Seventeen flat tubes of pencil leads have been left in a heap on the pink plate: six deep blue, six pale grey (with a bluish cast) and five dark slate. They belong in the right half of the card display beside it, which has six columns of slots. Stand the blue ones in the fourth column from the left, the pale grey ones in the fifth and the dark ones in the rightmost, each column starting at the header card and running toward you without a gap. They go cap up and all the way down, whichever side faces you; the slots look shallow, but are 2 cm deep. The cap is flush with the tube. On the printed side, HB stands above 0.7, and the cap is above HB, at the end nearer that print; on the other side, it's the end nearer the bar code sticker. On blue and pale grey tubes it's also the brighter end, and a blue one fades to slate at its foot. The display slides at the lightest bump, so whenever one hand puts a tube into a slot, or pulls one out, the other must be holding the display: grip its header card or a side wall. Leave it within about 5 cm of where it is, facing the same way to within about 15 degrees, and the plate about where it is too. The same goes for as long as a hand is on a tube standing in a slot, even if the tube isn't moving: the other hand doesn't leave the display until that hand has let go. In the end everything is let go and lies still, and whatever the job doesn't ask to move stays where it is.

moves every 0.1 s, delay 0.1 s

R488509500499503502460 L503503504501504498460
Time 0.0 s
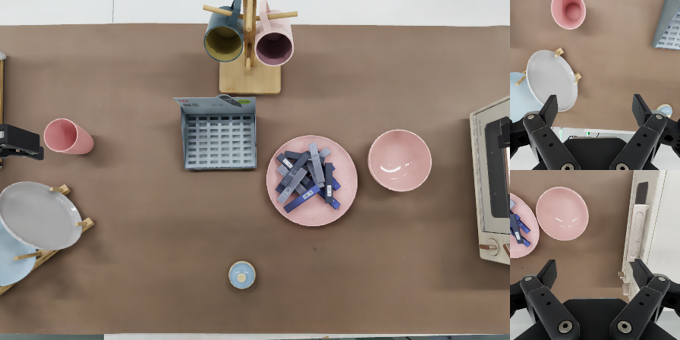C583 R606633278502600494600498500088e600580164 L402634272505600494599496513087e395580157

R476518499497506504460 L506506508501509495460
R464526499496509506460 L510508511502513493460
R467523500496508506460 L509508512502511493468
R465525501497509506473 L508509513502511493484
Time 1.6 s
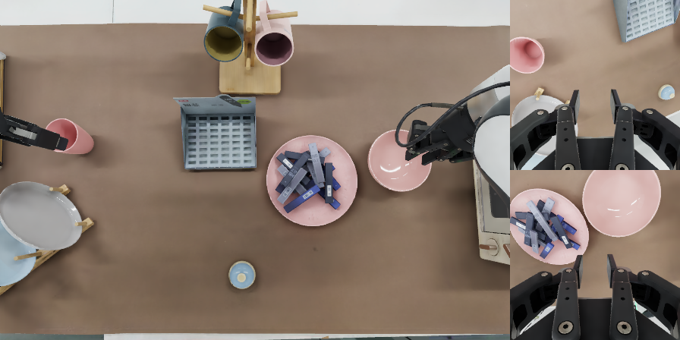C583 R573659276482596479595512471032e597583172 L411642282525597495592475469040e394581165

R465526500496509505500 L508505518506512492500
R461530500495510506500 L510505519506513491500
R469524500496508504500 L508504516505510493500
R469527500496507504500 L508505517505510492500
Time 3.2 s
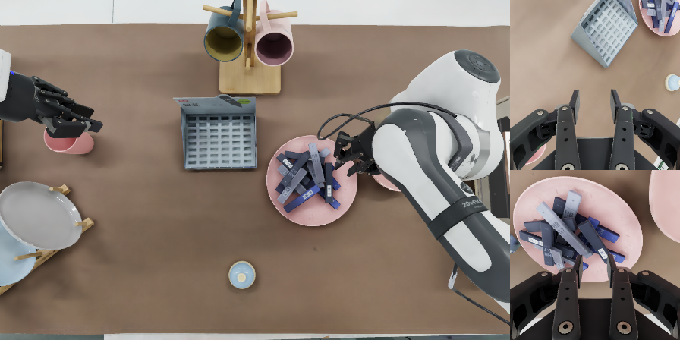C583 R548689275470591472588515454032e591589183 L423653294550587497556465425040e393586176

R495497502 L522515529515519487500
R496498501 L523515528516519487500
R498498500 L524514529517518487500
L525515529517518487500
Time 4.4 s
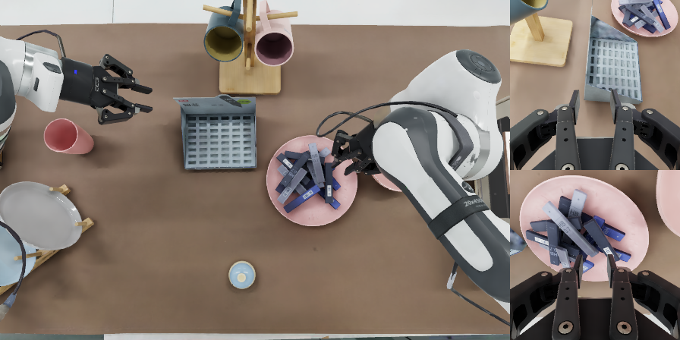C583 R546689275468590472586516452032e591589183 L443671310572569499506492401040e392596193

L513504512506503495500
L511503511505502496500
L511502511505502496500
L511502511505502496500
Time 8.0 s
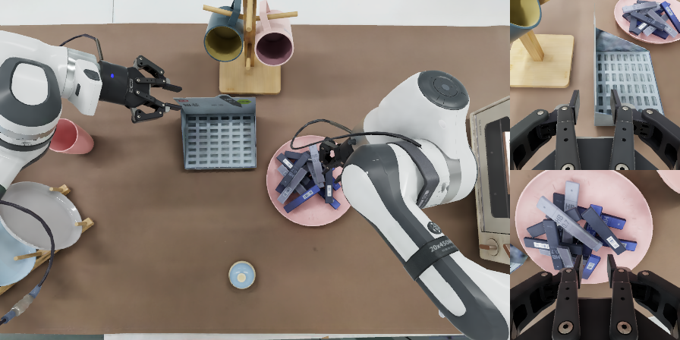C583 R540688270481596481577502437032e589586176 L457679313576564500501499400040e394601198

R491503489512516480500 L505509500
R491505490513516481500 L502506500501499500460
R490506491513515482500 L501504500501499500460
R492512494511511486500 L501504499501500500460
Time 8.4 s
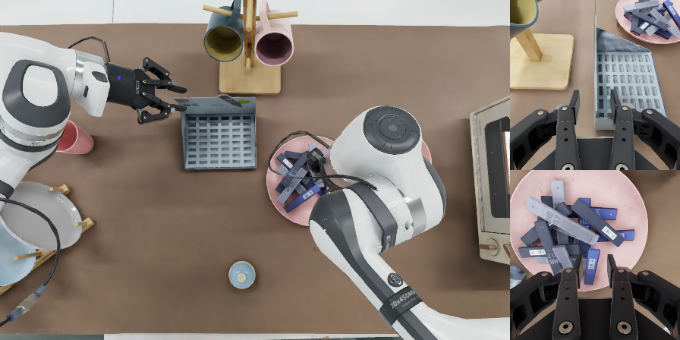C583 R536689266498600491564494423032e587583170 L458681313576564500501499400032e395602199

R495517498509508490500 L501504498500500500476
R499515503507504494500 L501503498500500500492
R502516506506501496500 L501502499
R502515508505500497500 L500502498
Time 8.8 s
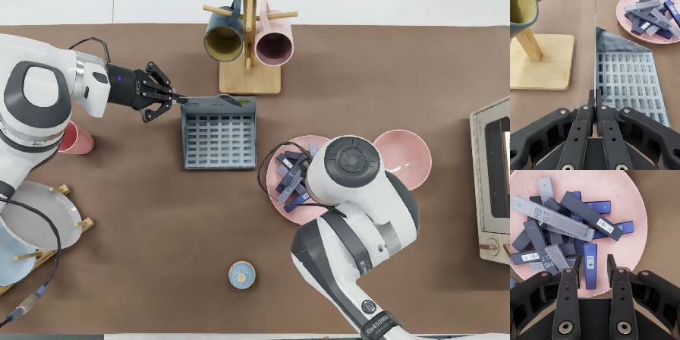C583 R534693262506600496556493417032e586583169 L459681313577564501501500400003e395602199

R501515509504499497500 L500502498
R500515509504499497500 L500502498
R499515510504498497500 L500503498
R499515511503498498500 L500502498
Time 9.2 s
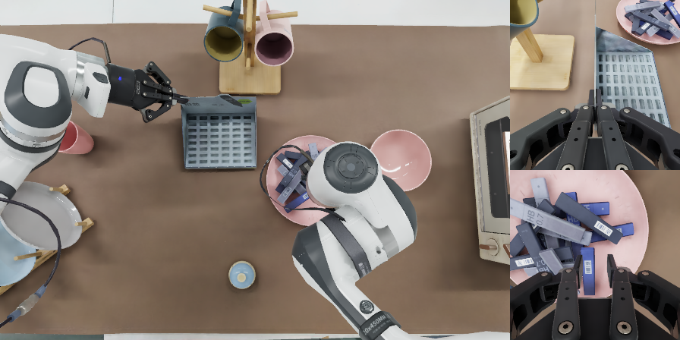C583 R535696262507600497555494417032e586583169 L459681313577564501501500400003e395602199

R498516511503498498500 L499505498
R498516512503498498500 L499507498
R498513512503498498500 L499507499
R498510512503498497500 L499507499
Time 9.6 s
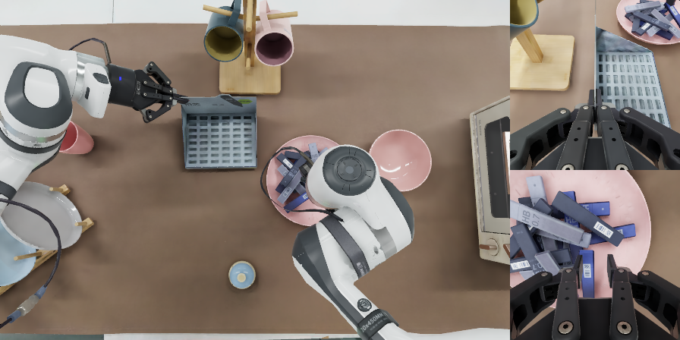C583 R535699261507600497555494417032e585583169 L459681313577564501502500400003e395601199

R498508512503498497500 L499507499
R498506512503498498500 L499507499
R498506512503498498500 L499507499
R498506512503498498500 L499507499
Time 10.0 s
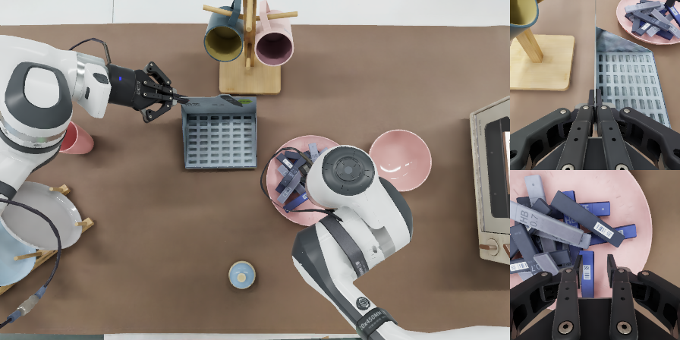C583 R535699262507600498555494417032e585584170 L459681313577564501502500400003e395601199

R498506510503499498500 L499507499
R497505508 L499507499
R497502506 L499507499
R498499505 L499507499
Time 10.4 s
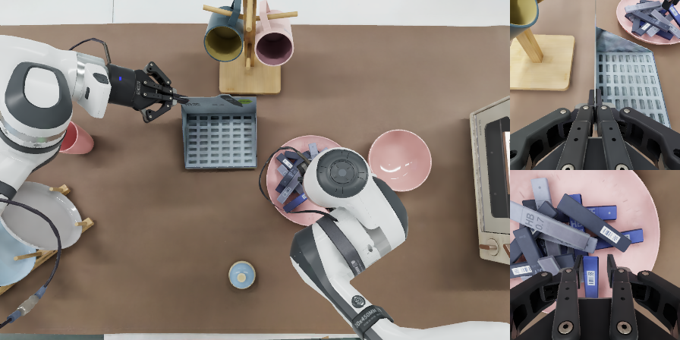C583 R534701263508600500556495417032e584584171 L459681313577564501502500400003e395601199

R499497504 L499507499
R501497502 L499507499
R501498500 L499507499
R501499498 L499507499
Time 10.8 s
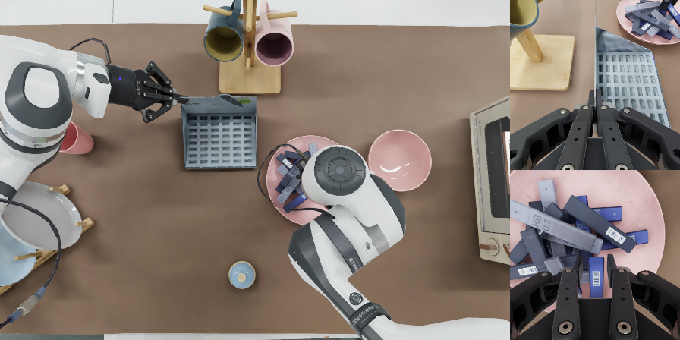C583 R534701265508600501556496417032e584584172 L459681313577564501502500400003e395601199

R501500498 L499507499
R501500498 L499507499
R501500498 L499507498
R501500498 L499507498
L499507498
L499507499
L499507498
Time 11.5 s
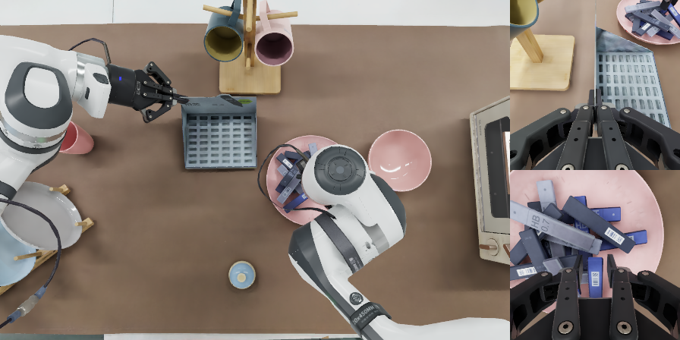C583 R534701265509600501556496417032e584584172 L459681313577564501502500400003e395601199

L499507498
R500499499500500500469 L499507498
R500499499500500500469 L499507498
R500499499500500500470 L499507498
R500499499500500500483 L499507498
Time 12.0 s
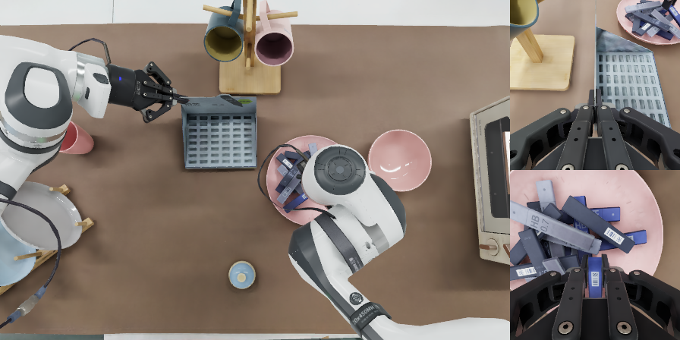C583 R534701265509600500556495417018e584584172 L459681313577564501502500400003e395601199

R500499500500500500483 L499507498
R500499500500500500483 L499507498
L499507498
L499507498
L499507498
L499507498
R500489500 L499507498
R500478499 L499507498
R496465499502496500490 L499507498
R492454498505493500490 L499507498
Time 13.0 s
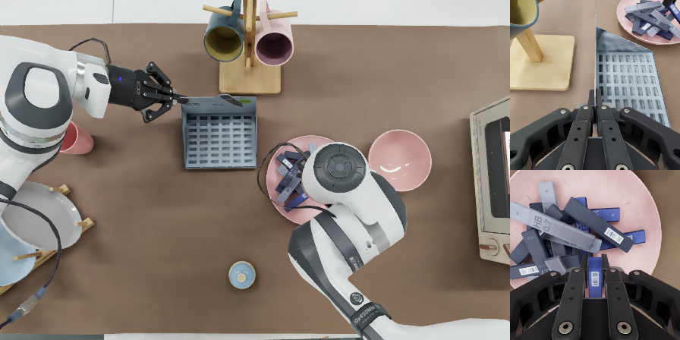C583 R534699265509600500556495417018e584584171 L459681313577564501502500400003e395601199

R486458496510487498490 L499507498
R482466493514482497490 L499507498
R479478491515478496490 L499507498
R478487490516477496490 L499507498
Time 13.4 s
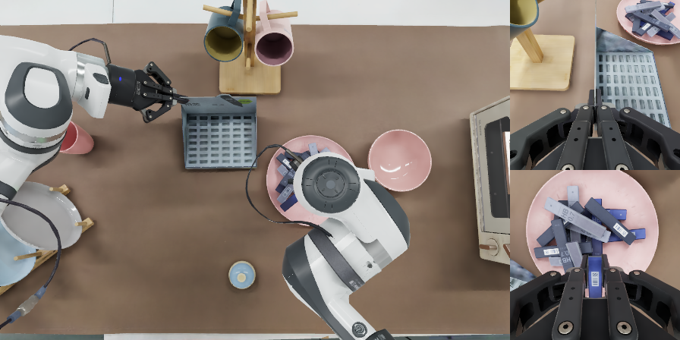C583 R529686266512599511565501424018e585582166 L459681313577564501502500400003e395601199

R480492490516477495490 L499507498
R481494490516477494490 L499507498
R481493490516478493490 L499507498
R480492490517479493490 L499507498
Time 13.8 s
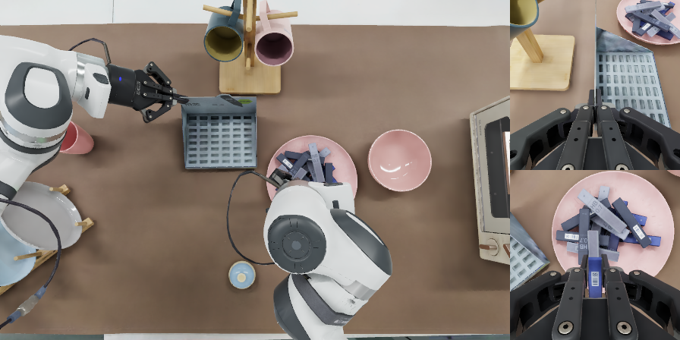C583 R521683266514594530581507441018e585581161 L459681313577564501502500400003e395601199

R480492490516480492490 L499507498
R480492489516480491490 L499507498
R480493489515480490490 L499507498
R480493489515481490490 L499507498
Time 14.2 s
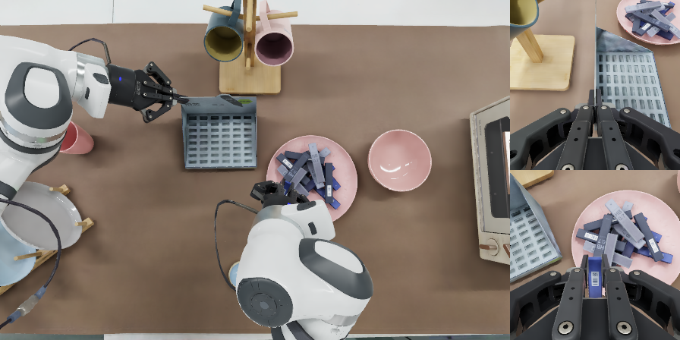C583 R514680266516585550592505460018e585581159 L459681313577564501502500400003e395601199

R480493489515482489490 L499507498
R479493490515482488490 L499507498
R479494490514483486490 L499507498
R480496490514484484490 L499507498
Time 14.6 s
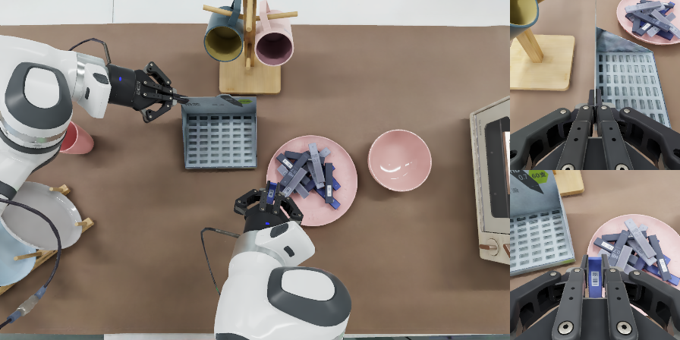C583 R507676265516573567598498479018e583581157 L459681313577564501502500400003e395601199

R479498491514486483490 L499507498
R478500491513487483490 L499507498
R477502493513488482490 L499507498
R475502495513488481490 L499507498
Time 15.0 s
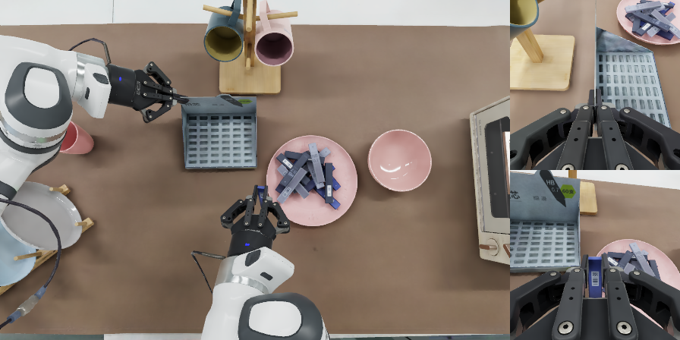C583 R500672263516557580598483492018e581581157 L459681313577564501502500400003e395601199

R473502497513489480490 L499507498
R472502497513490480490 L499507498
R479506499508493485490 L499507498
R480507499507494486490 L499507498
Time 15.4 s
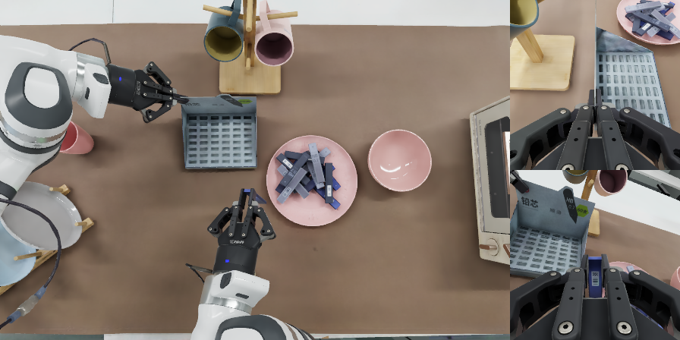C583 R494669261516540590594466498018e576583159 L459681313577564501502500400003e395601199

R483506500506495485490 L499507498
R484505500506495485490 L499507498
R487507499503496487490 L499507498
R488508499502497488490 L499507498
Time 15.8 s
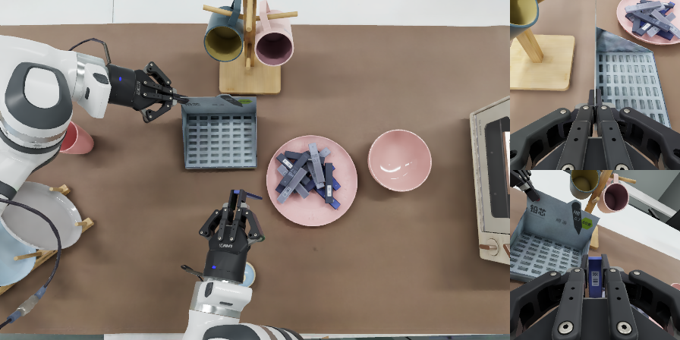C583 R489668261516529594590456498018e572585161 L459681313577564501502500400003e395601199

R489507500502497488490 L499507498
R489507500503497487490 L499507498
R489508499503497487490 L499507498
R488509498503497487490 L499507498
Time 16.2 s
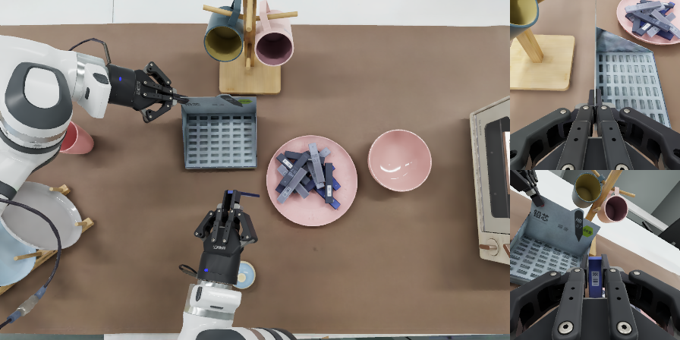C583 R487667261516522596586449497018e569586162 L459681313577564501502500400003e395601199

R490510499501498489490 L499507498
R493510499499499491490 L499507498
R496510500498499493490 L499507498
R498510501498499494490 L499507498
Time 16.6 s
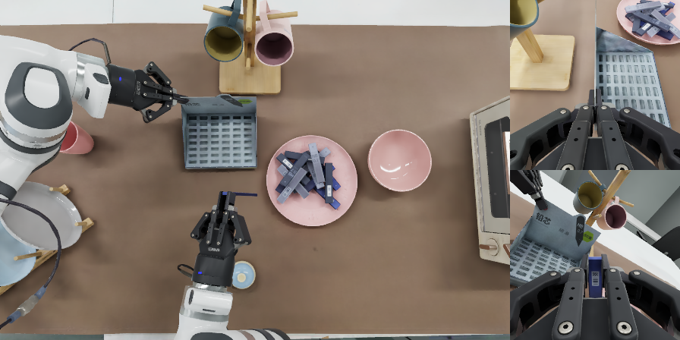C583 R484666261516518597583445496018e567587163 L459681313577564501502500400003e395601199

R499510500497499494490 L499507498
R499511500497500494490 L499507498
R499510500498500496490 L499507498
R500508500498500497490 L499507498
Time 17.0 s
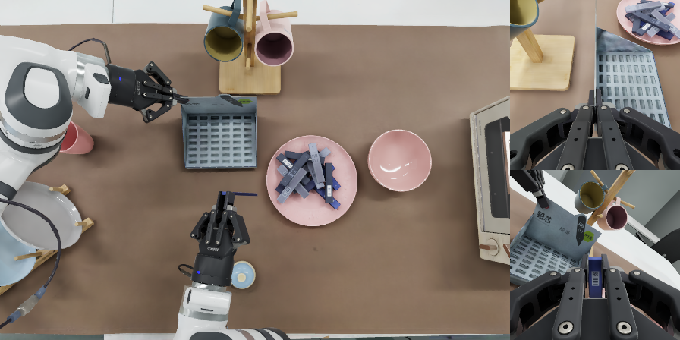C583 R484667261516518597581442497018e566588164 L459681313577564501502500400003e395601199

R500505500 L499507498
L499507498
L499507498
R502499501 L499507498
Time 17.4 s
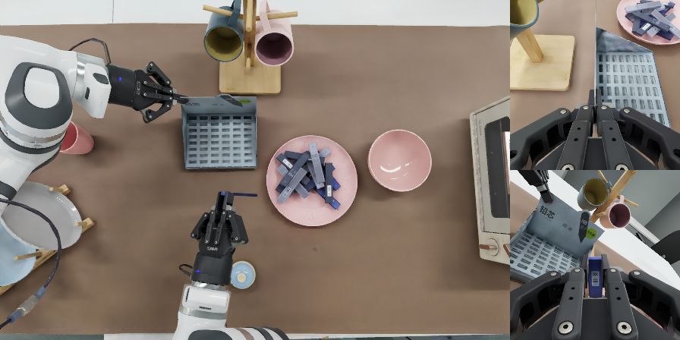C583 R483669261516518597580440498018e565588164 L459681313577564501502500400003e395601199

R502499500 L499507498
R503500500 L499507498
R502500500 L499507498
L499507498
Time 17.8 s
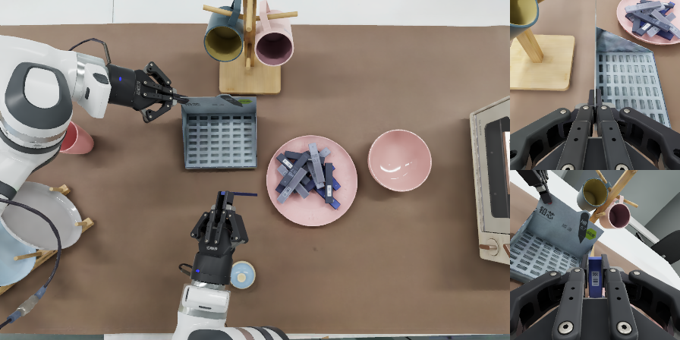C583 R483669261516518597580440498018e565588164 L459681313577564501502500400003e395601199

L499507498
L499507498
L499507498
L499507498
L499507498
L499507498
L499507498
L499507498
R499503514502500506490 L499507498
R497505528504499512490 L499507498
R494507538505498516490 L499507498
R490511548507496518490 L499507498
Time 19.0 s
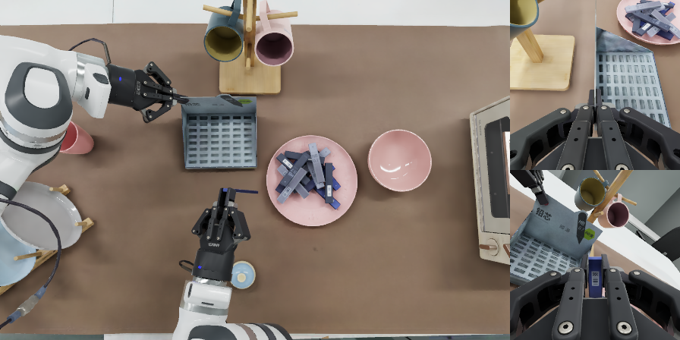C583 R484669264517518597583444497018e565589166 L459681313577564501502500400003e395601199

R487514553507496519490 L499507498
R485515551507496518490 L499507498
R483515551507495519490 L499507498
R481514551508495519490 L499507498
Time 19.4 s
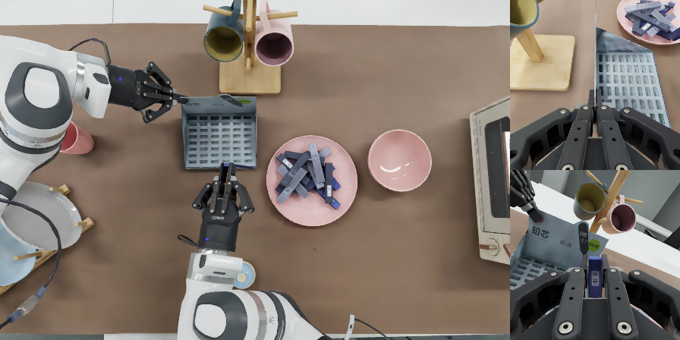C583 R484671277512516598591459495018e564592171 L459681313577564501502500400003e395601199

R482513550508495519490 L499507498
R482514551507494519490 L499507498
R482514550507494518490 L499507498
R483512543506495515490 L499507498
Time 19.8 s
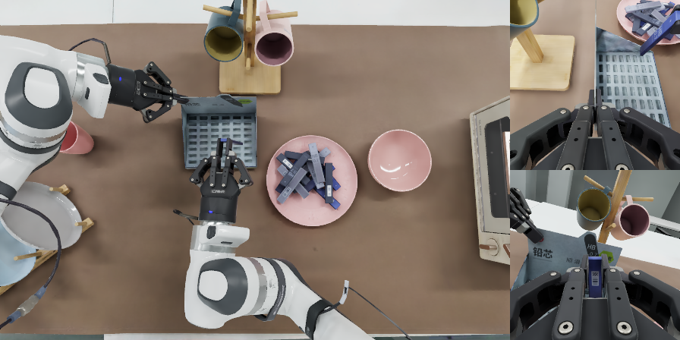C583 R482673291508511599597476495018e562596178 L459681313577564501502500400003e395601199

R485512538505495511490 L499507498
R485511532504495508490 L499507498
R487510528503495506490 L499507498
R488508521502496505490 L499507498
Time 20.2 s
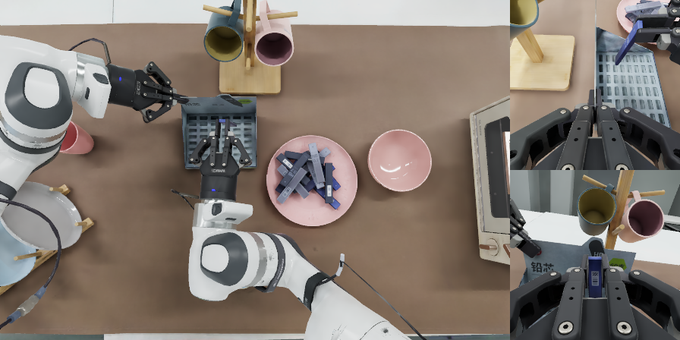C583 R481676301506509599599485496018e560601184 L459681313577564501502500400003e395601199

R489510516502496504490 L499507498
R489511513502496503490 L499507498
R490513511503496502490 L499507498
R490513511503496502490 L499507498
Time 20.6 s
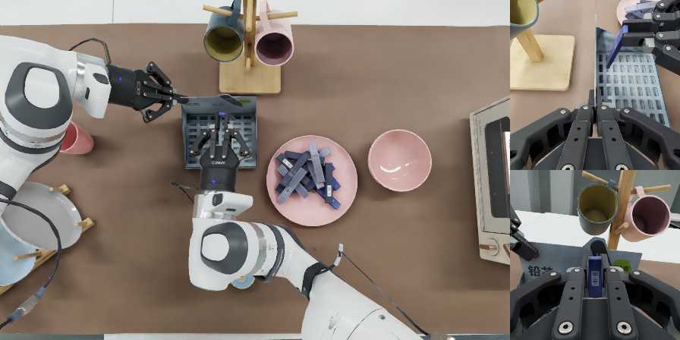C583 R481677304506509599599487496018e559603186 L459681313577564501502500400003e395601199

R490513510503496502490 L499507498
R490513509503496502490 L499507498
R491513508503496502490 L499507498
R491510507503496502490 L499507498
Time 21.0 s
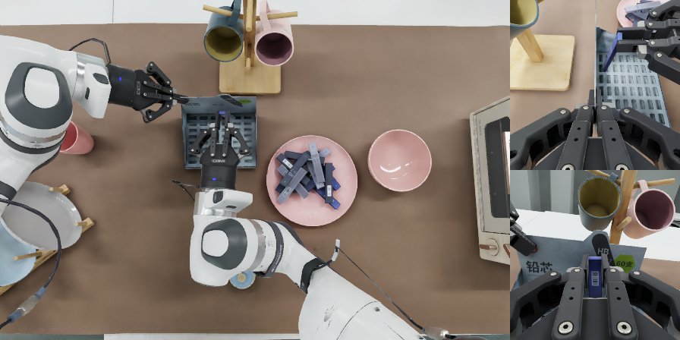C583 R481680306505509599599488496018e558605187 L459681313577564501502500400003e395601199

R491507506503496502490 L499507498
R491504506503496502490 L499507498
R491503505503496502490 L499507498
R493504504502497501490 L499507498
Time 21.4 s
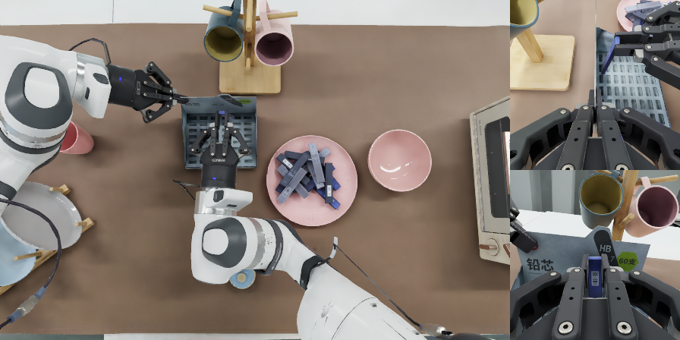C583 R480682306504508600599488497018e558606188 L459681313577564501502500400003e395601199

R494504503 L499507498
R495502501 L499507498
R496499499 L499507498
R497498498 L499507498
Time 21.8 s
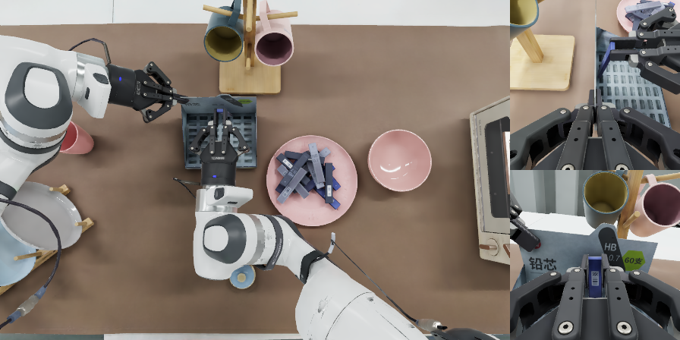C583 R479683308502507600599489499018e557608189 L459681313577564501502500400003e395601199

R499498498 L499507498
L499507498
R502499500 L499507498
R503499500 L499507498
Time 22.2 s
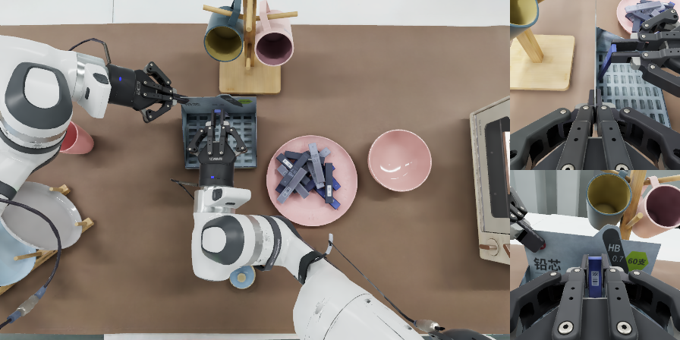C583 R478683307502507600599489499018e556608189 L459681313577564501502500400003e395601199

R502499499 L499507498
L499507498
L499507498
L499507498
L499507498
L499507498
L499507498
L499507498
L499507498
L499507498
L499507498
L499507498
R502504499 L499507498
R503509498 L499507498
R503512498 L499507498
R502514499 L499507498
R502511500 L499507498
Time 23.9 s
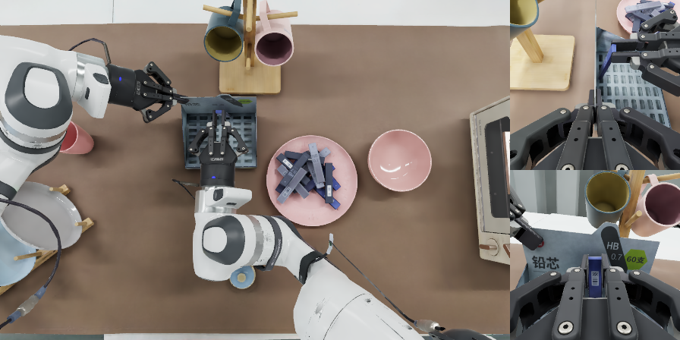C583 R478684307502507600599489499018e556608189 L459681313577564501502500400003e395601199

R501509501 L499507498
R500507501 L499507498
R500506501 L499507498
R500506499 L499507498
R500505497 L499507498
R500505495 L499507498
R500505492 L499507498
R499505493501500502490 L499507498
R497505494501500504490 L499507498
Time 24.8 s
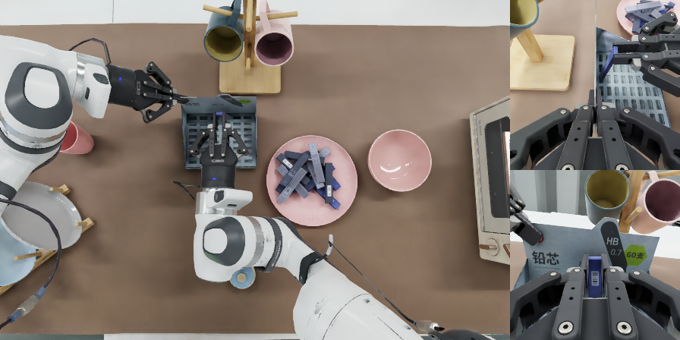C583 R478685306502507600599489499018e556608189 L459681313577564501502500400003e395601199

R496505495500499505490 L499507498
R494505496500499506490 L499507498
R495505497500499505490 L499507498
R497505497500499504490 L499507498
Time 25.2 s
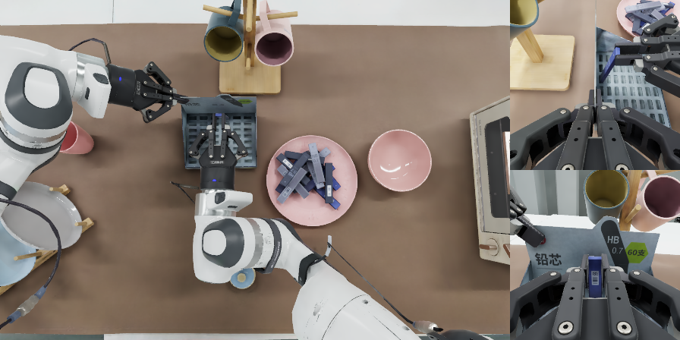C583 R478685306501507600600494499018e556608188 L459681313577564501502500400003e395601199

R499506498500498503490 L499507498
R502507498500498503490 L499507498
R504507499 L499507498
R504506499 L499507498
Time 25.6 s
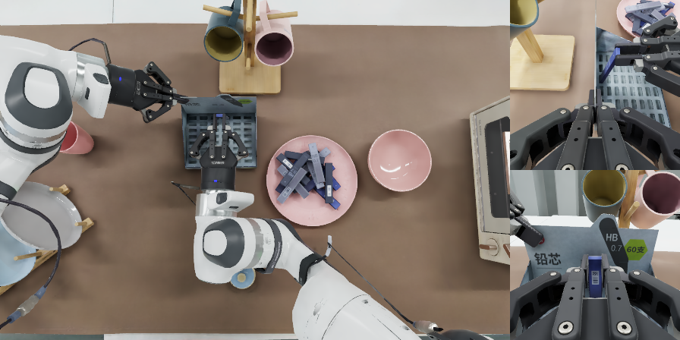C583 R478685306501507600600497499018e556608189 L459681313577564501502500400003e395601199

R504505500 L499507498
R504504501 L499507498
R504504502499498501490 L499507498
R505504502 L499507498
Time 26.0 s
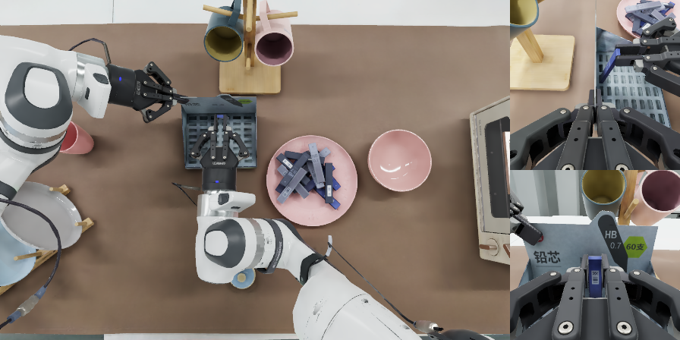C583 R479686305501507600600498499018e556608189 L459681313577564501502500400003e395601199

R505504502 L499507498
R504504502 L499507498
R504504502 L499507498
R504504502 L499507498
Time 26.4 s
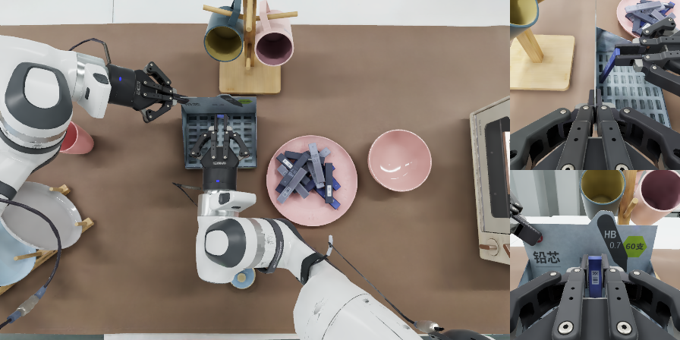C583 R479686306501507600600499499018e557608189 L459681313577564501502500400003e395601199

R504504502 L499507498
R504503501 L499507498
R503502500 L499507498
R501501499 L499507498
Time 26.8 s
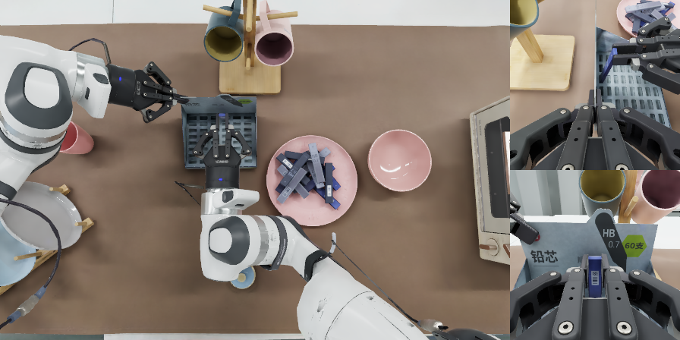C583 R480687306499508600600499501018e557607189 L459681313577564501502500400003e395601199

R501501498 L499507498
R501501498 L499507498
R501501498 L499507498
R501501499 L499507498
L499507498
R500501504495501500490 L499507498
R500501508490501500490 L499507498
R500501512486501500490 L499507498
R500502515483501500490 L499507498
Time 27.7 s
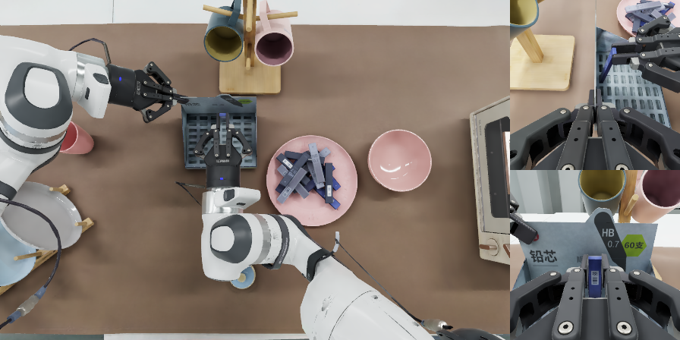C583 R480687307498511599600500502018e559607190 L459681313577564501502500400003e395601199

R499502512487502499514 L499507498
R498500509492502499514 L498507499
R497499507496503499514 L498507499
R496498506498503499509 L498507499
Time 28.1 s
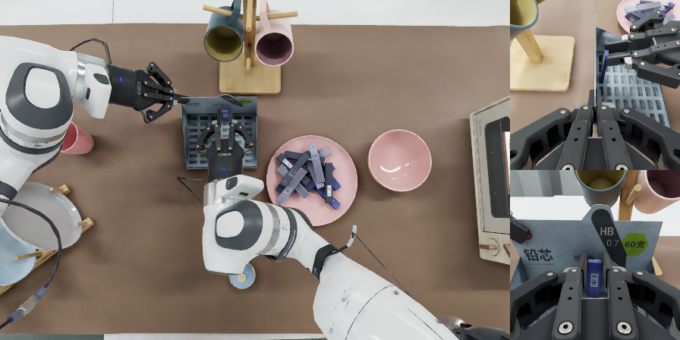C583 R481688309497522597600500503027e562605191 L459681313577564501502500400003e395601199

R494497505 L498507499
R493496505 L498507499
R492495505 L498507499
R493496505 L498507499
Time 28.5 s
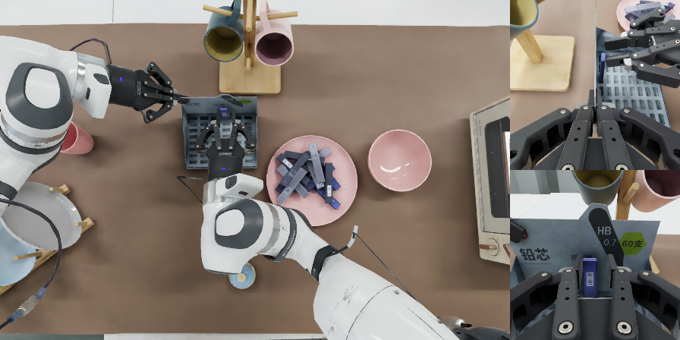C583 R481688309499524597600499501032e562605191 L459681313577564501502500400003e395601199

R494500504 L498507499
R495503503 L498507499
R497505502 L498507499
R498494489498500500500 L498507499
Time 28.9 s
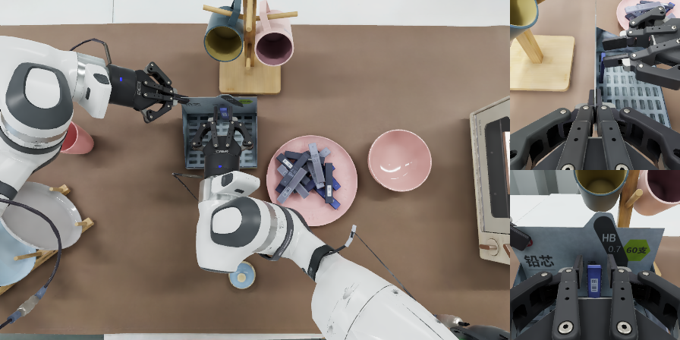C583 R480687310500524597600500500032e561606191 L459681313577564501502500400003e395601199

R500482477496500499500 L498507499
R504473471489500498500 L498507499
R509465469482499497500 L498507499
R522466473478499496500 L498507499
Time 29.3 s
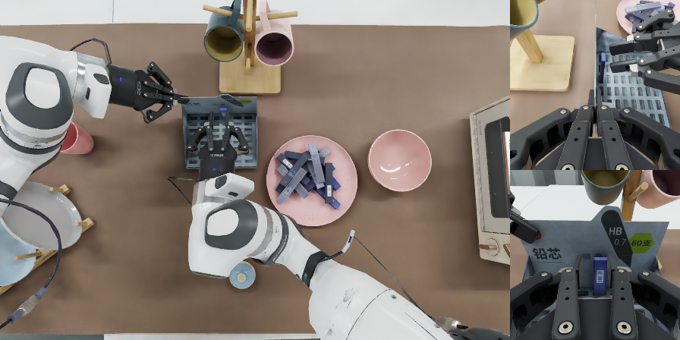C583 R478686306501532595600498499032e562605190 L459681313577564501502500400003e395601199

R533472479476498496500 L498507499
R543483483476499495500 L498507499
R548493485475499495500 L498507499
R548500484475499495500 L498507499
